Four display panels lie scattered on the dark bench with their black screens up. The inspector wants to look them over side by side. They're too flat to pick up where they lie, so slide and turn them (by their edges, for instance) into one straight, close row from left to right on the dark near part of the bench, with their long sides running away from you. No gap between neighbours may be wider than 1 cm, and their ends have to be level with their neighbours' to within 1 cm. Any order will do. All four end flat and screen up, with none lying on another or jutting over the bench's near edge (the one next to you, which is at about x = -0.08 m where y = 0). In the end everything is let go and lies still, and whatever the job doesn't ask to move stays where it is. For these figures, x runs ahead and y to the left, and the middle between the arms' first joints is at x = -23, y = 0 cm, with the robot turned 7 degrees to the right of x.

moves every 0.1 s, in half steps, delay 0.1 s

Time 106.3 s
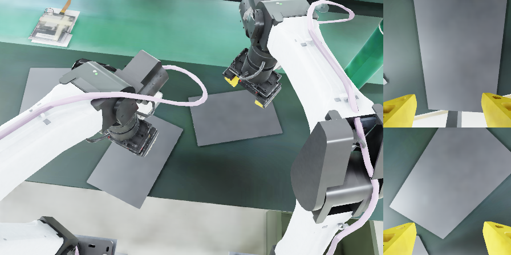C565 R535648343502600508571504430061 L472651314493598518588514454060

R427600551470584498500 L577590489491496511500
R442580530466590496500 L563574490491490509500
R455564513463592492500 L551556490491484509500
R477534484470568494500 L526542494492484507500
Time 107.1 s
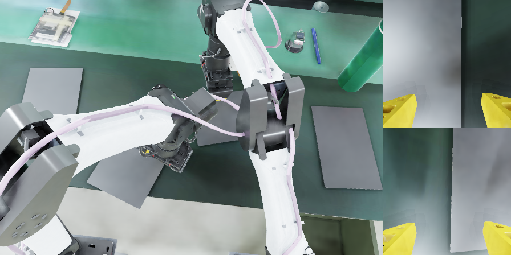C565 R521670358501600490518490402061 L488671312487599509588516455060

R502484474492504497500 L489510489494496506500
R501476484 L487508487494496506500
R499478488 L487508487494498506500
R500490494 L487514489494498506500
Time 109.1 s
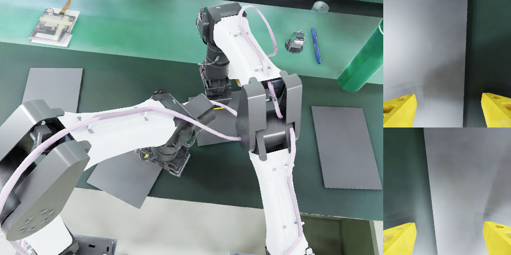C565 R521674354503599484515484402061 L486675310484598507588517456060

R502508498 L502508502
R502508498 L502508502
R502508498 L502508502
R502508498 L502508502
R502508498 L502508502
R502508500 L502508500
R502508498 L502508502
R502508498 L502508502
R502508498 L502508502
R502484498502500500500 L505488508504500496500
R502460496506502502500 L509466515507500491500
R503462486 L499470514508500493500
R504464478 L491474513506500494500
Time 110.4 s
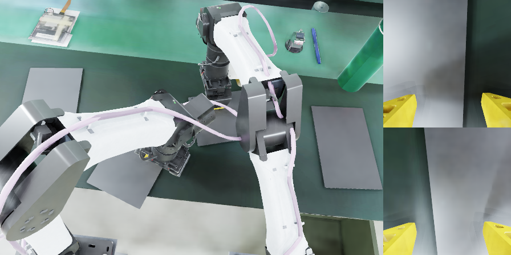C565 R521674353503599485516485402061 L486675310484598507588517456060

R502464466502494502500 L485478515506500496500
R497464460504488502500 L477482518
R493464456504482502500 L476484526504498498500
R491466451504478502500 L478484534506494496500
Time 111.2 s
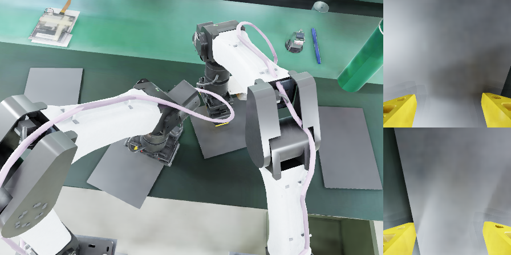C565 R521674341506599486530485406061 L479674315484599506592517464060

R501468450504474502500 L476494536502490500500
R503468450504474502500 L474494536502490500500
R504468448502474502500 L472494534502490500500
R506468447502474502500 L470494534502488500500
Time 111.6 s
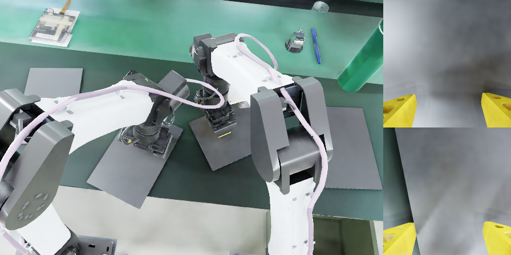C565 R521674333507599487542485410061 L475674319484599505594517471060

R508470447502472502500 L470494534502488500500
R510470447502472502500 L470492534502488500500
R513470449504472502500 L468492532502490502500
R515470449504474502500 L468494532502490502500
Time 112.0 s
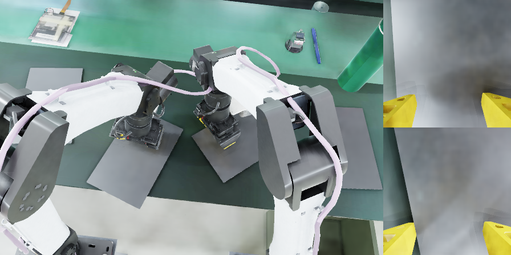C565 R522674325509599488554485417061 L470674323484599503596516479060

R517472449504474502500 L466494530502490502500
R519472451504474500500 L464492531502488502500
R519472455504474500500 L466492528502490502500
R519472459504476500500 L468492526502492502500
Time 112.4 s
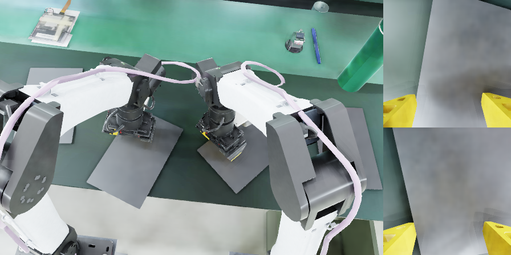C565 R525674317510599489564485424061 L465674326485599502598516486060

R520472469504482500500 L473492516
R518472477504488500500 L474494508
R513472487504494500500 L482492505
R509472491 L488494505
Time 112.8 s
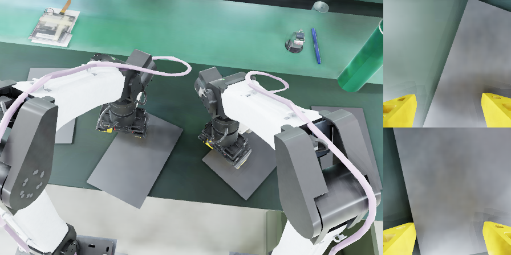C565 R527674313511599490570485430061 L462674328485599501598515489060

R506482496500498498500 L494496502500502504500
R504492496496500498500 L498500500
R504492496
R504492496 L496500500
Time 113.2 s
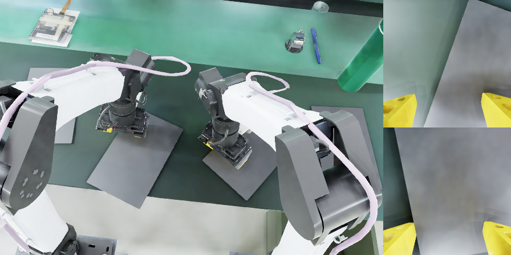C565 R527674313511599490571485431061 L462674328485599501598515489060

R504492496 L494500500
R504492496 L494500500
R504492496 L494500500
R504492496 L494500500
R504492496 L494500500
R504492496 L494500500
R504492496 L494500500
R504492496 L494500500
R504492496 L494500500
R504492496 L494500500
R504492496 L496500500
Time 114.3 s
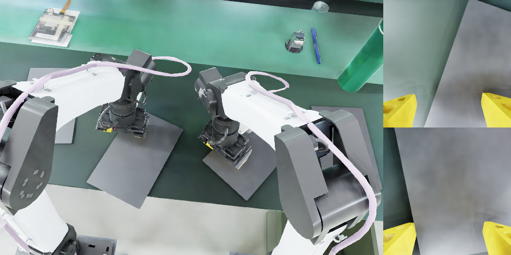C565 R527674313511599489571485431061 L462674328484599501598516489060

R504492496
R504492496
R504492496
R489494511 L500470504502500500500
R474496528502500500500 L503440510506500498500
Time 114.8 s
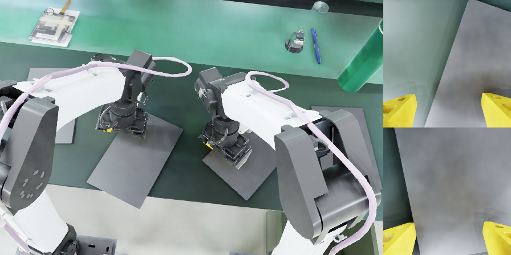C565 R527674313511599489571484431061 L461674328483599501598517489060

R470458534506500502500 L518432493506506498500
R468422534513502507500 L537430477508510493500
R508414528521498517500 L557440452505518492500
R555410510521494521500 L574450435503524490500
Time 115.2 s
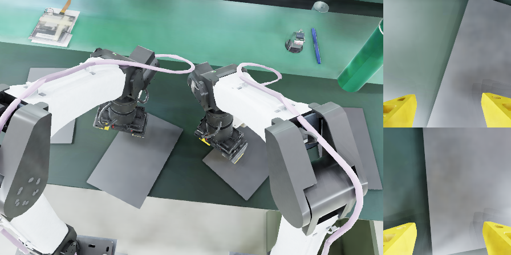C565 R524672316514598489573482434061 L462668326480598503597520485060

R612420498526500524500 L577468427499528490500
R647430506532506528500 L575482421497528490500
R655456515536510528500 L571498425497526490500
R654478521538508527500 L571508429497526490500
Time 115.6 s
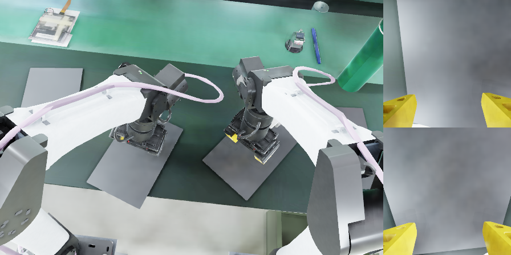C565 R544666313505600494569492428061 L474665316480598506592521468060

R618498526538494527500 L560518444499518490500
R586506530540482527500 L555526458499512488500
R538510533535478520500 L539530477501504488500
R509512537527480514500 L529532490499500488500
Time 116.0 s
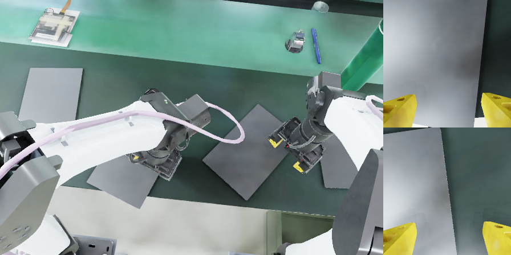C565 R566671311493600502565506424061 L481669306479597507587522455060

R494502536521486509500 L522522496499496488500
R496490532518494505500 L520512499499496488500
R498476528518498503500 L520502499499496488500
R498474524516498503500 L518500499499498488500
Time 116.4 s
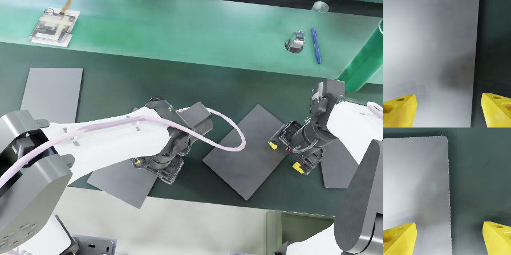C565 R566675312489599503569510429061 L482673306479598508587522455060

R498474524516498503500 L518500497497498488500
R498474524516500503500 L516500495497498490500
R498480524516500503500 L514504495497498490500
R498486524516500503500 L512510495497498492500
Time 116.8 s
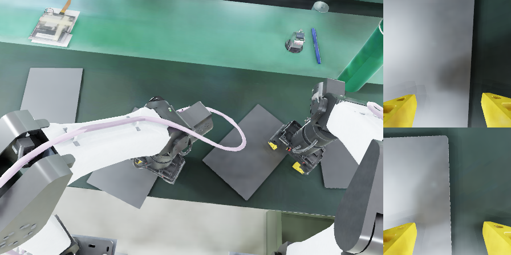C565 R566675312489599503570510429061 L483673306481598508587520456060

R498490524516500503500 L508510497
R498492524516500503500 L506510498
R498494524516500503500 L504508500
R498494524516500503500 L504508498
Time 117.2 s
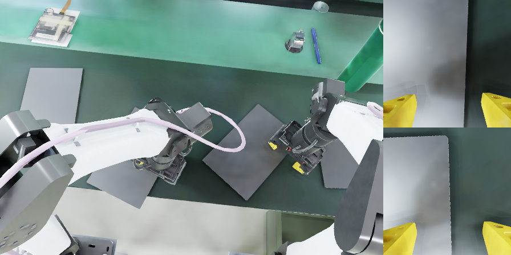C565 R566675312489599503570510429061 L484674305483598507588518456060

R498494526516500503500 L504506498
R498494524516500503500 L502506498
R498496524516500503500 L502504498
R498496524516500503500 L502504498
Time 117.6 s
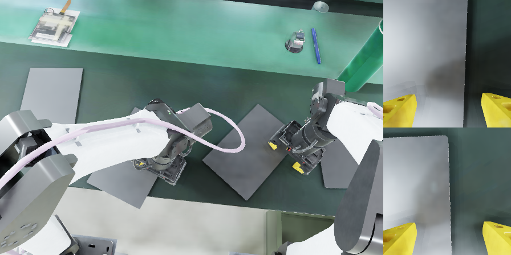C565 R566675312489599504570510429061 L484675305484598508588518456060

R498494526516500503500
R498494524516500503500
R498496524516500503500
R498494526516500503500
R498496524516500503500
R498496524516500503500
R498494526516500503500
R498494526516500503500
R498496524516500503500
R496490534516500503500 L498498502
R495484542518500503500 L496494504502500498500
R487484549518500503500 L492494507
R482484555518500503500 L487494509
R476484566520496505500 L481494511
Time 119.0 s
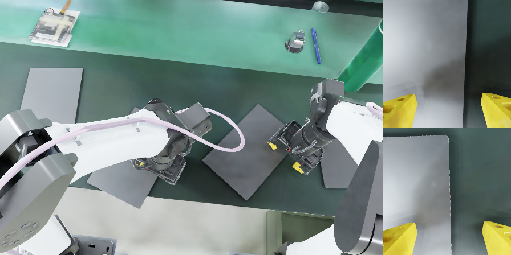C565 R566675312490599503570509430061 L484675305485599506589517457060

R471484574521494507500 L473494516
R469484580523488508500 L472494528504498502500
R468482584523484508500 L473494538506494504500
R466482587523482510500 L473494544506490506500
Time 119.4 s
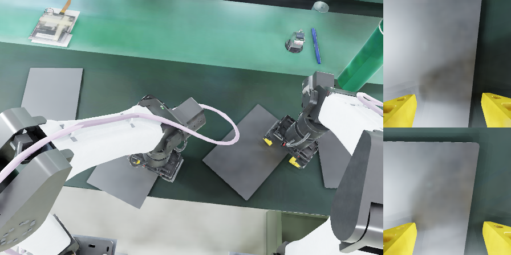C565 R564675316492600501574507433061 L482675307487599504590514458060

R464482589523478510500 L475494546506490506500
R460482589523474512500 L475492550506488506500
R500500500500500500500 L500500500500500500500
R500500500500500500500 L500500500500500500500
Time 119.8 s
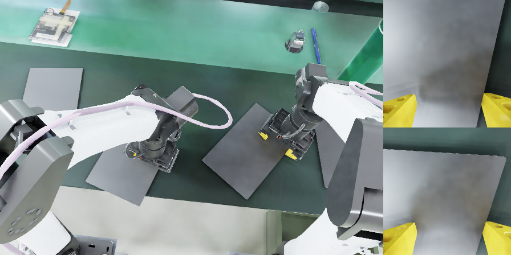C565 R562675321492600499578506438061 L480675311487599503592513464060

R509500479
R507500485
R505500486
R505500486
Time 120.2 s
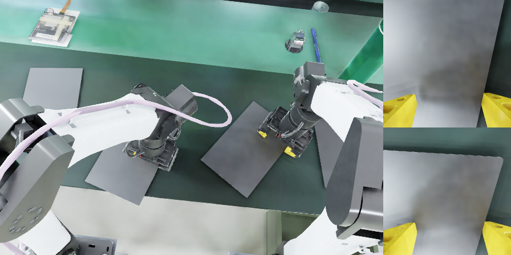C565 R561675321492600501579507439061 L480675312487599503592514464060

R505500486
R511488483502504500500 L506494498
R517474483506504500500 L516490499502500498500
R525452486517512507500 L520464493508506501500
R534430492525522512500 L521438489512514503500
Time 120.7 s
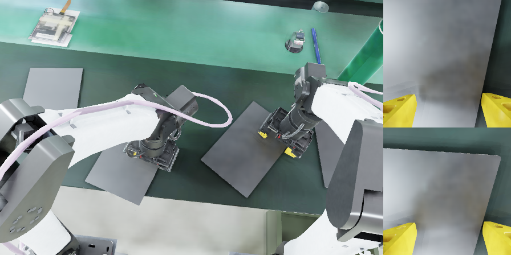C565 R562675320492600502578508438060 L481675310487599502592513463060

R524434502525520512500 L512440495512510503500
R509440515523512508500 L502450506512504501500
R495474516515504507500 L493482509508500503500
R491502513509502507500 L488510507505500508500
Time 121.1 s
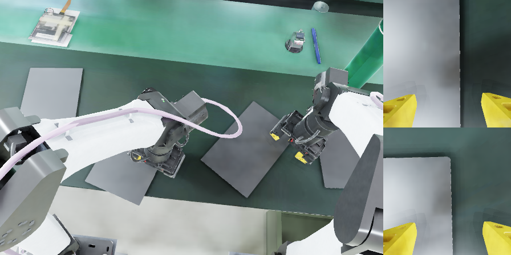C565 R567672317490599506573512433060 L483672308486599505590514458060

R493500513508502505500 L491510509504500506500
R495494516510502505500 L493506509504500506500
R498478522514502503500 L497498510506500504500
R497478520512502503500 L499492512506500502500
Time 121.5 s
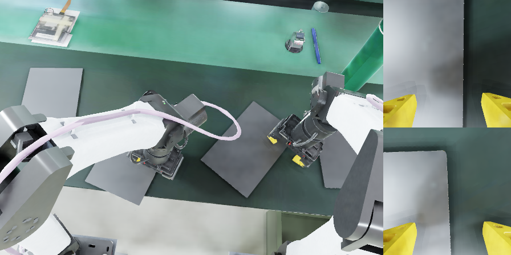C565 R566675316488599504573511432060 L482674307485599504590515458060

R497478518512502505500 L497492512506500504500
R497478518512502505500 L497492510506500504500
R497478518512502503500 L497492510
R497478520512502503500 L499494508
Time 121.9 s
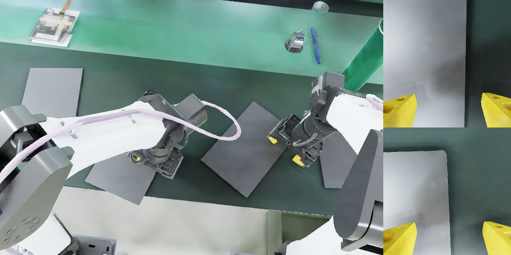C565 R566675316488599504573511432060 L482674308484599505589517458060

R497478520512502505500 L500494506
R497478518512502505500 L502494504
R497478520512502503500 L504494502
R497478520512502503500 L504494502
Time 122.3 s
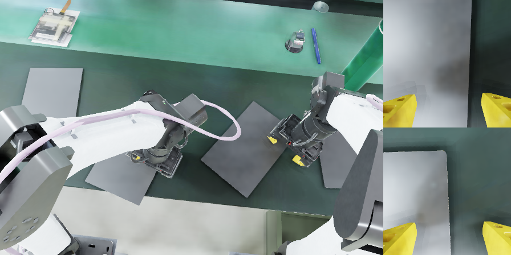C565 R566675316488599504573511432060 L481673309483598506589518459060

R497478520512502503500 L502496500
R497478520512502503500
R497478520512502503500
R497478520512502503500
R500448528518502503500 L500504500
R502418536524502500500 L500510500
R502408536524502500500 L500514500
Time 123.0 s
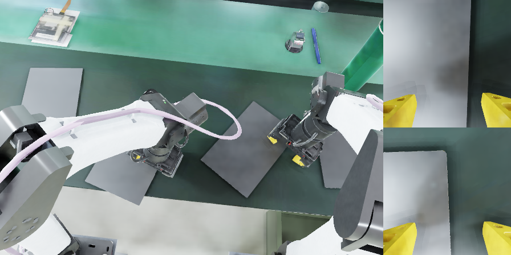C565 R566675316488599504573512432060 L482673309483598507589518459060

R502400532524502500500 L502516500
R502420522518502501500 L500518498
R499442512512502501500 L498518496
R496474504506502504500 L496518494
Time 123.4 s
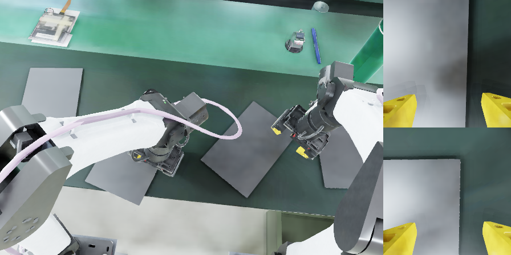C565 R566667319489599509573515433060 L482673309484598508589518459060

R496492500502502504500 L496518494
R498492502 L496516494
R498490502 L496514496
R498486506504502504500 L498508496
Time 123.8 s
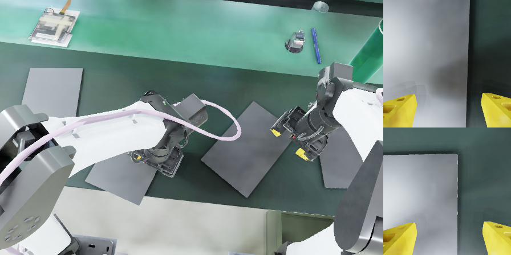C565 R566668318488599507573514433060 L482674309484598507589518459060

R499482510506502504500 L500504498
R499482510506502502500
R499478510508502501500
R501478510508502501500
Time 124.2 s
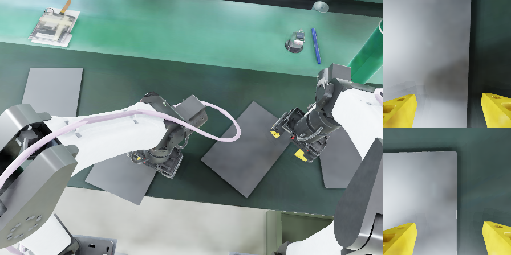C565 R566669318487599507573514433060 L482675309483598507589518459060

R501478510508502501500
R501480510508502499500
R503482510506502500500
R503486508
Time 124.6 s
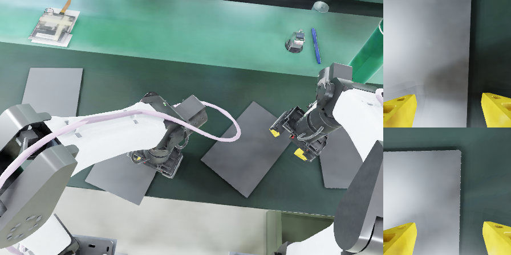C565 R565667318486599509572516433060 L482675309483598507589518459060

R502494504
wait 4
R500506500 L496498502500498498500
R500510502 L492494507502496496500
R498514504500500498500 L487494509
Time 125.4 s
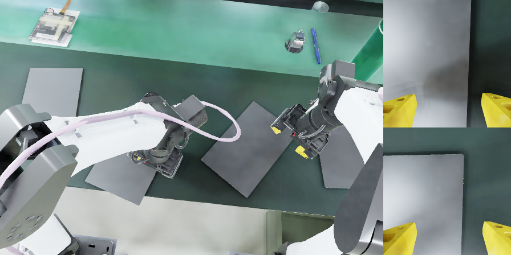C565 R566666319486599510572517433060 L482675309483598507589518459060

R498520506 L479494515
R496526506502498498500 L474494530502494500500
R496532504 L473494542502490502500
R494536502 L470492552502486502500
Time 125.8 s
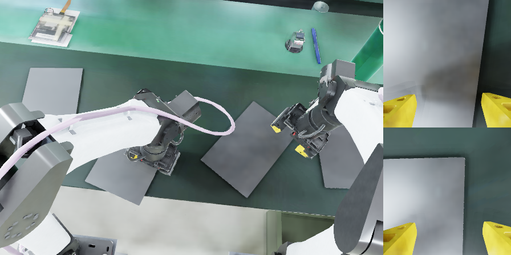C565 R566666320487598511572517432060 L480675311486599505592515463060

R494536502 L468492560504484502500
R494532500 L462492565504480504500
R494532496494496498500 L460492565504480504500
R491530493492496499500 L456492563504480506500
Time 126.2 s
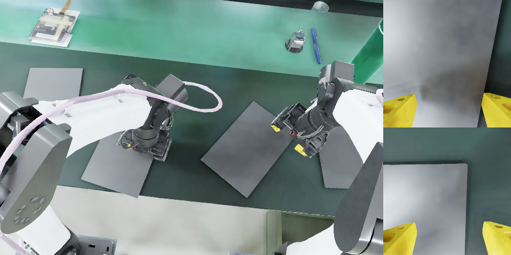C565 R566667321487598514572518433060 L475675318486599503595514473060

R491528493492496501500 L454492561504480506500
R491528493492496501500 L454492555504482506500
R493528492492496501500 L455492551504484506500
R493524492494496500500 L460492535502490506500
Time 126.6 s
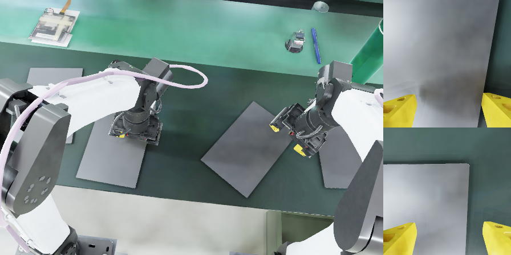C565 R566669321487598512572518433060 L469675325486599501598514485060

R496514494 L463492523502496506500
R500504498 L475492514502500506500
L483492509502502506500
L490494505501502508500
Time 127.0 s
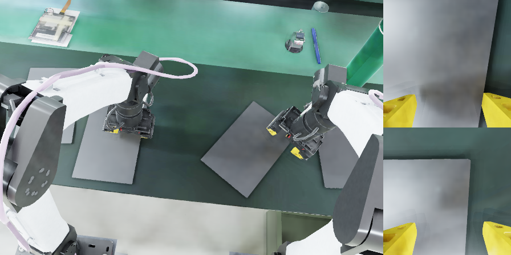C565 R565671320486599510572517433060 L465675328486599501598514489060

L496496502501502508500
L496496502501502508500
L494496504501502508500
L492496505498502506500
L492496505498502506500
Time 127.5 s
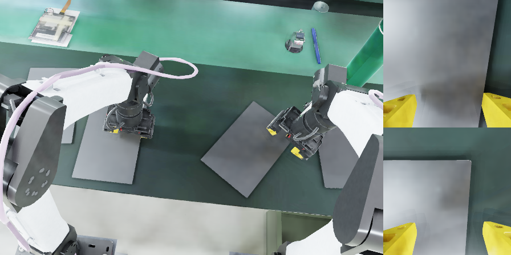C565 R565671321486599510573517433060 L465675328486599501598514489060

L492496505498502506500
L492496505500502506500
L492496505500502506500
L492496505
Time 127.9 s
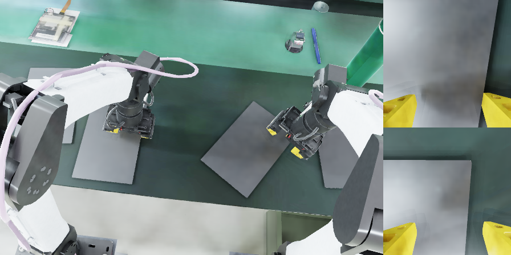C565 R565671321486599510573517434060 L465675328485599500598515489060

L494496502
L496498502
hold
hold
